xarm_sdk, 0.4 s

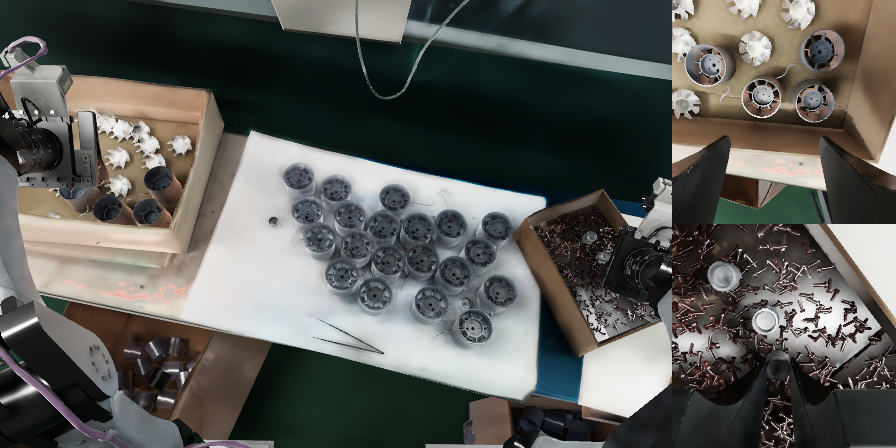R 299 -419 67, 53 -17 -83, -31 -95 0, 17. L 404 412 194, 57 0 -82, 1 -100 0, 66. Camera 49 25 814, 41 1 -91, 2 -100 0
right.set_servo_cartesian([299.3, -418.8, 66.9, -179.8, -33.7, -17.9])
right.set_gripper_position(162)
left.set_servo_cartesian([404.3, 411.8, 193.8, 179.9, -34.7, 0.5])
left.set_gripper_position(642)

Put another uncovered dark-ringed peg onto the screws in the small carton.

right.set_servo_cartesian([301.9, -420.8, 67.5, -180.3, -34.6, -17.4])
right.set_gripper_position(0)
left.set_gripper_position(646)
